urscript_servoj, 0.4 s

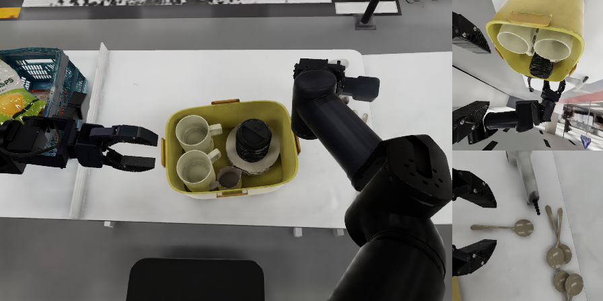R joints -54 -40 69 -63 -159 -37 -61, 540 -428 74, 13 -21 -97, -96 21 -17, 59. L joints -53 50 -77 -91 154 47 6, 356 -24 259, -4 -96 -29, 25 -29 92, 82. Camera 141 -202 845, 35 5 -94, -1 -100 -5
servoj([-0.9486, -0.7007, 1.2122, -1.0941, -2.7833, -0.6425, -1.0664]) # right
rq_move(101) # right
servoj([-0.9282, 0.8695, -1.3482, -1.5966, 2.6834, 0.8134, 0.0976]) # left
rq_move(39) # left

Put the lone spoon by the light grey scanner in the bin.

servoj([-0.9355, -0.5843, 1.2133, -0.8488, -2.8015, -0.5249, -0.9718]) # right
rq_move(182) # right
rq_move(38) # left
